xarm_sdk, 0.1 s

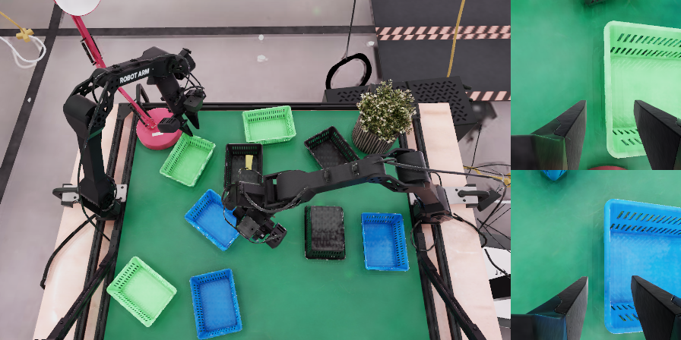R -64 57 80, -22 47 -86, 60 76 26, 30. L 242 221 78, -40 -33 -85, -88 41 26, 33. Camera -310 -11 1049, 40 4 -92, 2 -100 -3
right.set_servo_cartesian([-63.9, 57.3, 79.6, 163.1, -26.5, 149.3])
right.set_gripper_position(323)
left.set_servo_cartesian([242.0, 221.5, 78.0, 163.1, -26.8, -107.2])
left.set_gripper_position(352)

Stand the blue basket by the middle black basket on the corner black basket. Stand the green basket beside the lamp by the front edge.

right.set_servo_cartesian([-71.6, 74.8, 51.6, 162.9, -26.5, 149.2])
right.set_gripper_position(334)
left.set_servo_cartesian([227.9, 210.9, 49.8, 162.2, -27.0, -106.0])
left.set_gripper_position(351)
